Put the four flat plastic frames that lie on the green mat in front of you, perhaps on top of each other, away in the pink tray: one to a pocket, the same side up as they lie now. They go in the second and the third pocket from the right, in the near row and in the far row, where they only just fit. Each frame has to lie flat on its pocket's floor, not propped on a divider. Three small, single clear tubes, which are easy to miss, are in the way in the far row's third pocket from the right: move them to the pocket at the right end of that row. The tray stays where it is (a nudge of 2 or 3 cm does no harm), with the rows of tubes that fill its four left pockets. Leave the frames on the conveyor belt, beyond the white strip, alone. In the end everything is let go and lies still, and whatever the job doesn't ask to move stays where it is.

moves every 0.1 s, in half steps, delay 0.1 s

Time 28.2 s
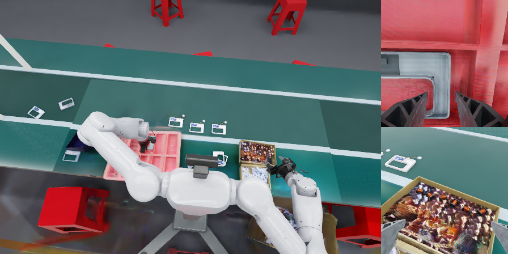C563 R620774341480559578596498527082e605705225 L435812369499600498496498400027e413680337

L508452498500502500500
L538448495501510498500
L564454487501518498500
L599472476501528498500
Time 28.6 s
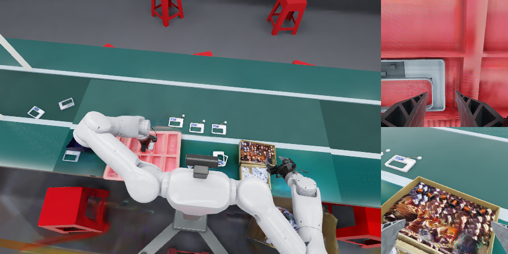C563 R620774341480559578596498527082e605705225 L442803367499600498491498400027e414676337

L623486471503534499500
L635496462501536498500
L636500461499538497500
L635500462498538499500e572522560
